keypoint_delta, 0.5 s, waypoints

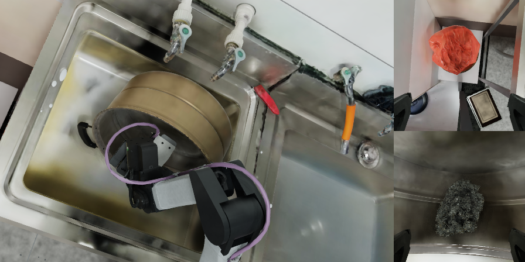R 452 1127 351, 29 77 57, 89 0 -45, 90. L -104 746 369, 8 89 45, 99 -1 -16, 90. Camera 1207, 45 83 33, 88 -47 0

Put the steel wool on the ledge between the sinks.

R515543530501499500500500500
